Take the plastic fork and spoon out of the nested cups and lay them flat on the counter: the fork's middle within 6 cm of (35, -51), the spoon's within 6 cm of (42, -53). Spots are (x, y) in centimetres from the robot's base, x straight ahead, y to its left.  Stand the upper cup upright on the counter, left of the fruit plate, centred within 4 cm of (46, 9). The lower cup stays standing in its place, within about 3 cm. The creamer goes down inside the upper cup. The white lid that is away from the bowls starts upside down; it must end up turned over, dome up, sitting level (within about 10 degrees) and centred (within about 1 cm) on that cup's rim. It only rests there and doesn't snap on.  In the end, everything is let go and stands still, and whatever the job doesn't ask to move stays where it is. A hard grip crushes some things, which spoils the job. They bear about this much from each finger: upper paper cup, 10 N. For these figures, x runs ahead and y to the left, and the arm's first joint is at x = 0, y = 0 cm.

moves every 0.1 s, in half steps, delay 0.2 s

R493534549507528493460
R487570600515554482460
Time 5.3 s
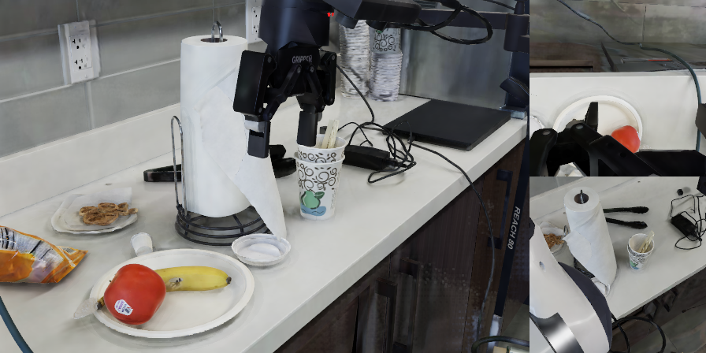C521 R507561414491599489442486419090e622490373

R482602645521574478460
R479620666524582476460
R477624670525584480461
R478622667524582486470
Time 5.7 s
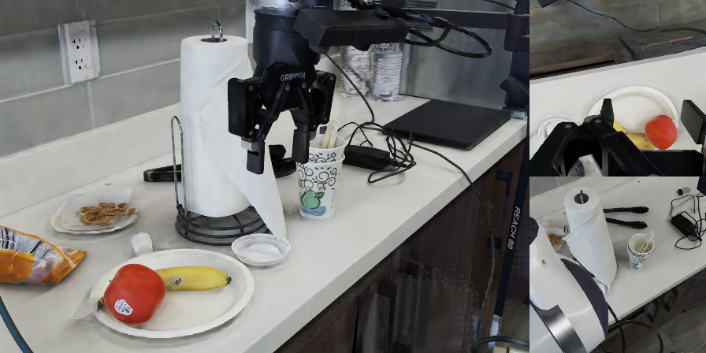C521 R506570427495600497423494436063e615487373

R477618660523578491479
R480612656523576498489
R479606649521568502500
R478602643520564508500
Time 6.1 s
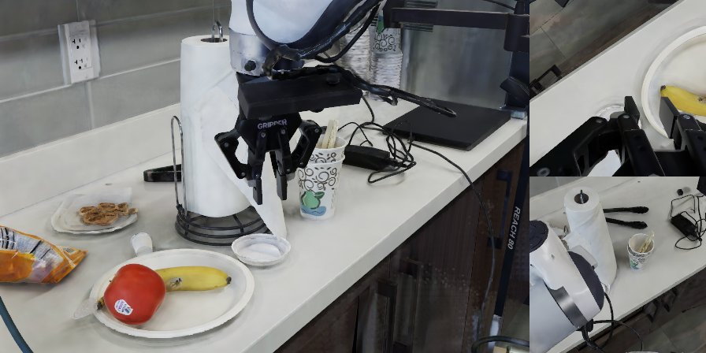C521 R504589452503599511404506473029e595482379

R479568600513544505500
R482538559507526503500
R483510529503512500500
R485494518503506500500
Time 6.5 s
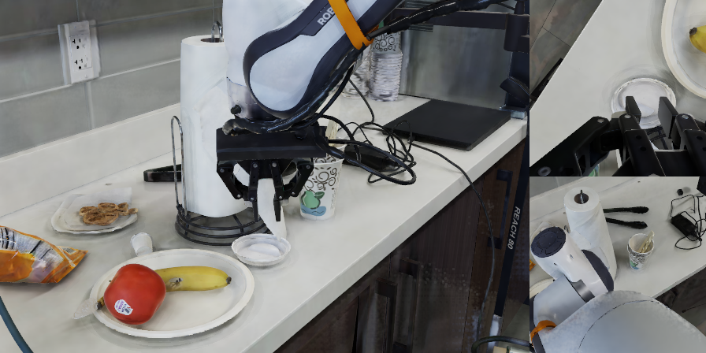C521 R503604469504598518400504501028e581481390

R490488514
R495490513
R498494511
R500498507
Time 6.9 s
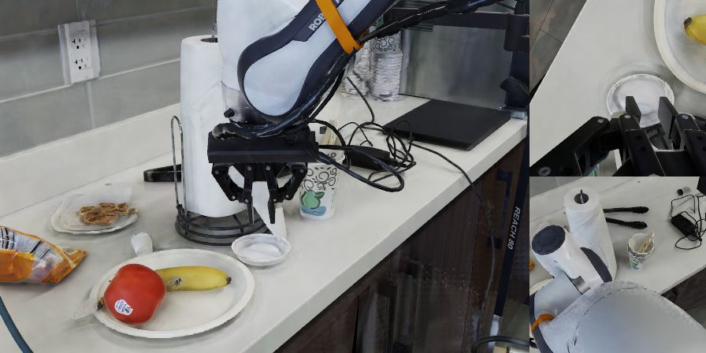C521 R501604471504598519400503505028e579482393

hold
hold
R502502499
hold
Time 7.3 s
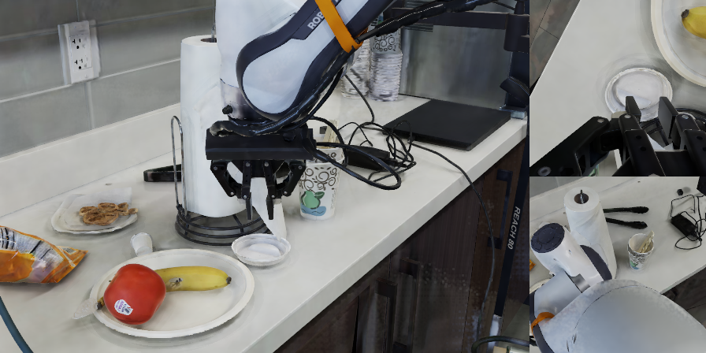C521 R501604472504598520400503505028e579482393

hold
hold
hold
hold
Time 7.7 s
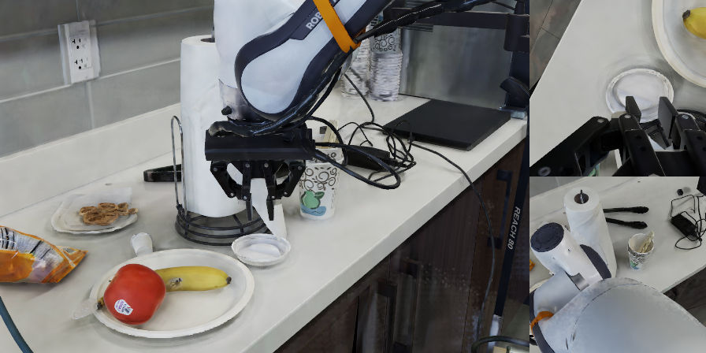C521 R501604472505598519400504506028e578482394

R501528526505510504500
R499554554509522509500
R497578556506518508500
R495592545503510508500
R493586532501504504500
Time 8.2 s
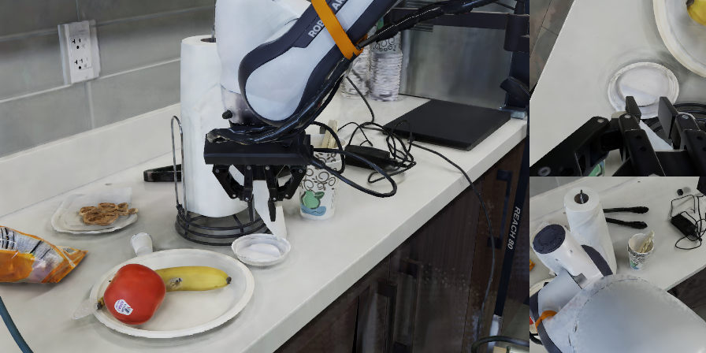C521 R502607476505597522401503511028e577482396

R490574524
R488552518
R489536515502500506500
R491520511502500506500
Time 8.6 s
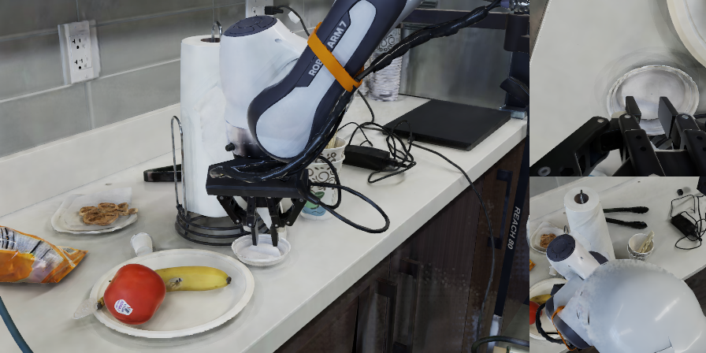C521 R503619480506597522401503515028e570484404

R492510510502500506500
R501504504502500506500
R508502501502500506500
R527502493
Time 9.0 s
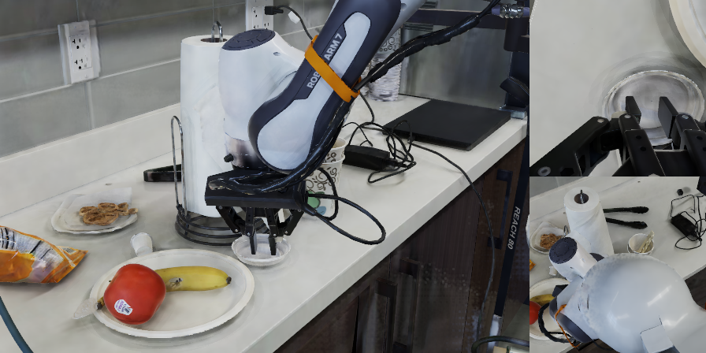C521 R502623481506597521401503515028e568486408

R546502485
R562500476502498506500
R571496472503496505500
R573490468503496505500
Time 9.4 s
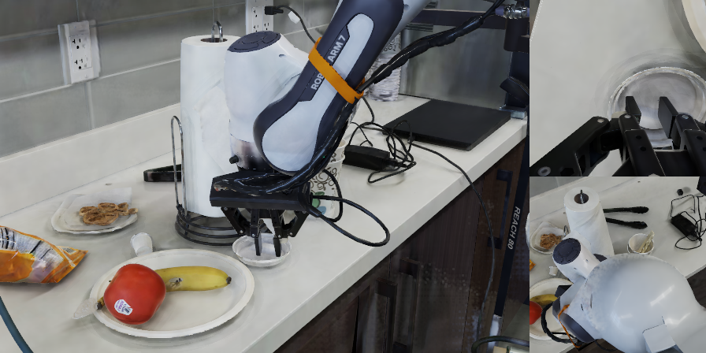C521 R505624481506598521401503517028e569485407

R576490466503494505500
R563490468502494506500
R549490473502494506500
R531490478502494506500
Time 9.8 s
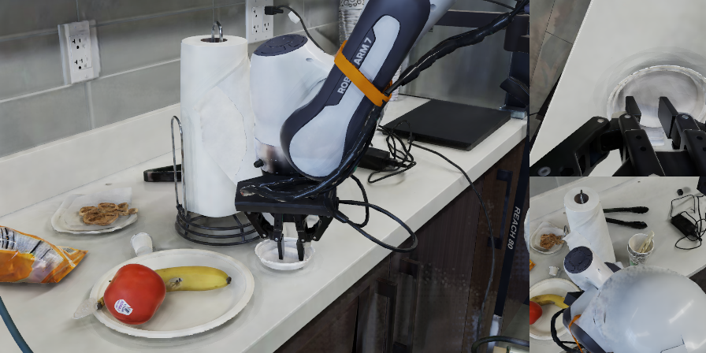C521 R514624479507597521402503518028e573484404

R519492485502494506500
R511492488502492506500
R508494490502492506500
R509494491502494506500
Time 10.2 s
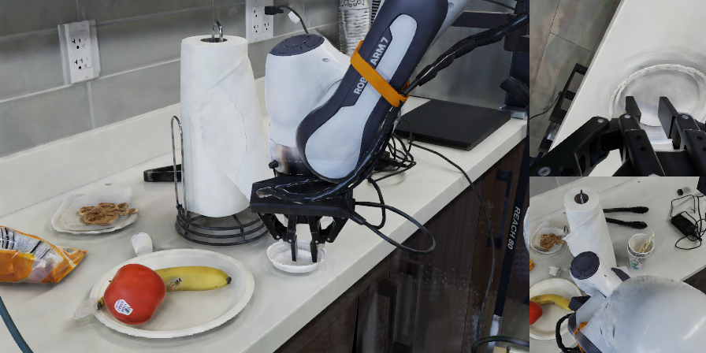C521 R518624477507597522402503518028e576483401

R509494491502494506500
R509494491501496504500
R507494493
R501496494
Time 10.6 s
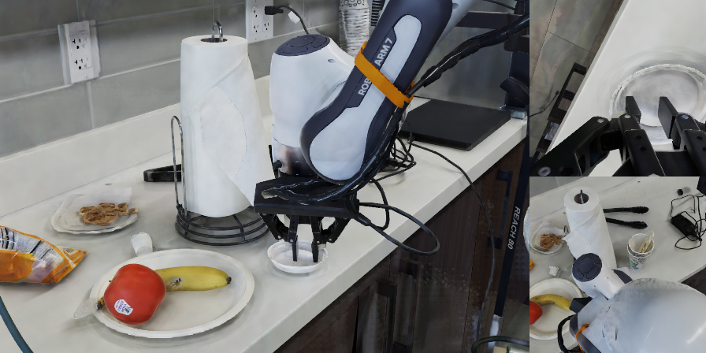C521 R518623477505597522401501516028e576483400

R498498497
R496502498
R496502498
R494504499
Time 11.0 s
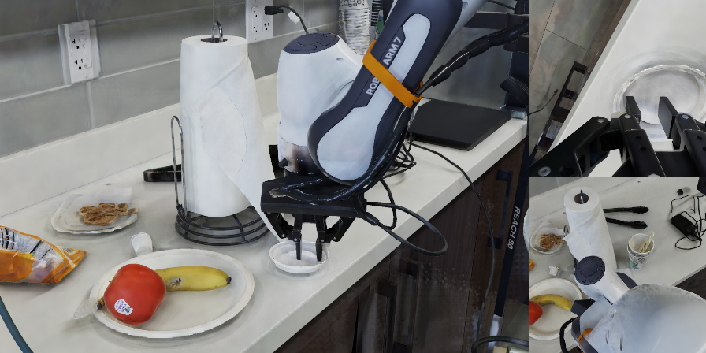C521 R519622476504597523401500515028e578482399

R494504499
R496504501
R496504501
R498504501
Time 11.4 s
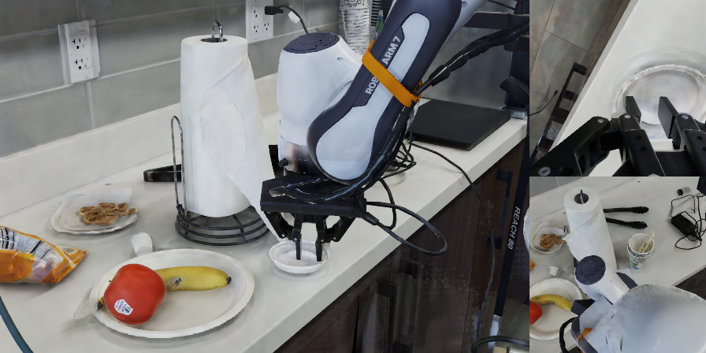C521 R519622476503597522401500515028e578482399

R498504501
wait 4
R498498504
R498498504
R498498504
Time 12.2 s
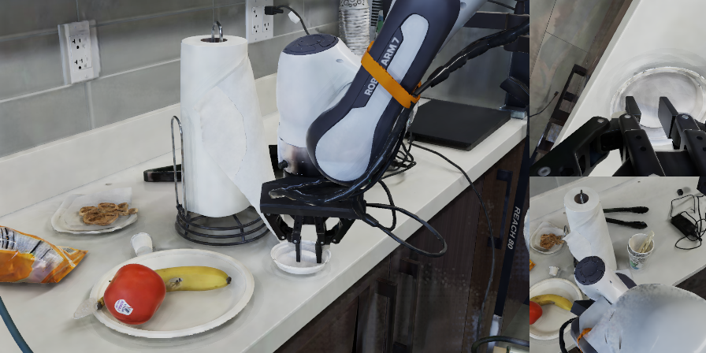C521 R519623476504597522401500515028e577482399

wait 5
R496488501
R492476503
R494448502
R500424500
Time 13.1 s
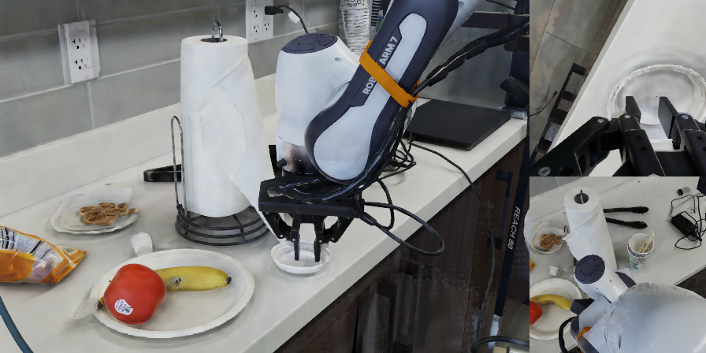C521 R518622476503597522401500515028e578482399

R512414506496516505500
R521412512492532513500
R532422521487552524500
R538432530482566530500
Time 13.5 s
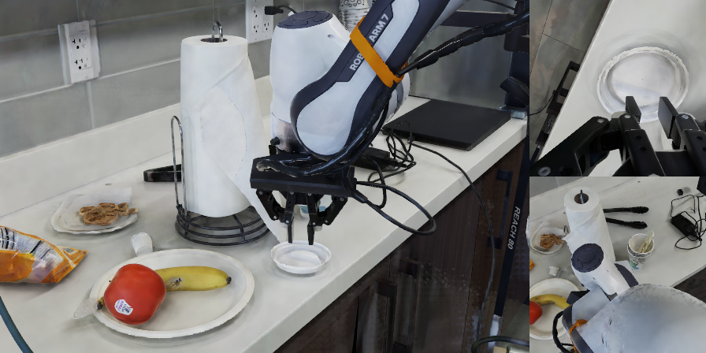C521 R516615478501598520402497520028e580482395

R541442535478578538500
R539448539474586543500
R540452543472594547500
R538452544468598549500
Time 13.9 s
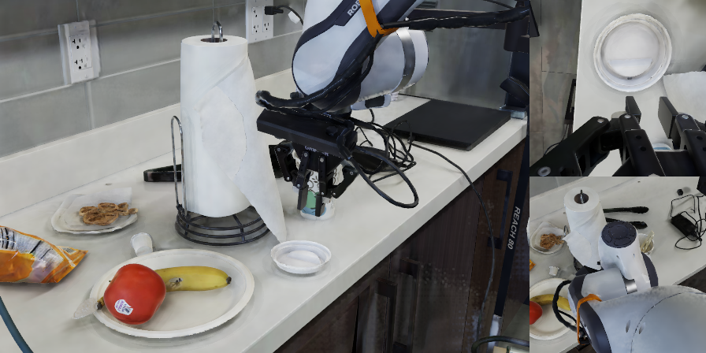C521 R521605484489599513416484552028e586481392

R539450546468600552500
R538450547466602553500
R539448549466600556500
R539446549466598556500
